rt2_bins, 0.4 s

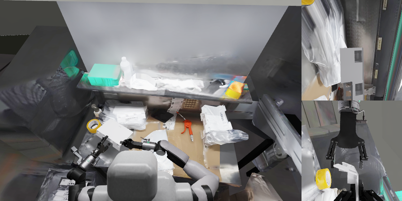R 340 158 576, 18 98 1, 19 -5 98, 4. L 364 260 555, 85 -49 -20, 21 -5 98, 69. Camera -97 -54 1542, 63 2 -78, -1 -100 -3

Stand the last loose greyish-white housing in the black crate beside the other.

0 128 128 128 128 128 128 255 134 125 127 128 128 128 0
